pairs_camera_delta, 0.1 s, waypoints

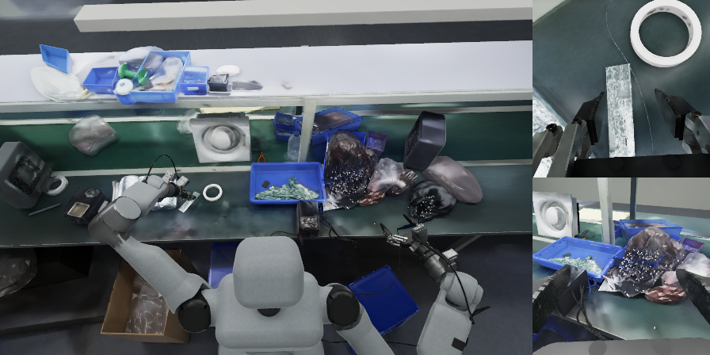R 466 154 1045, -35 -58 74, 93 -32 20, 100. L -382 91 1426, 24 20 95, 85 42 -31, 50. Camera 1275, -2 -57 -82

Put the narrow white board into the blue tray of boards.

L: position x=-19 y=+7 z=+2 rotation rx=-0.2 ry=-0.2 rz=-0.3 grip=+1
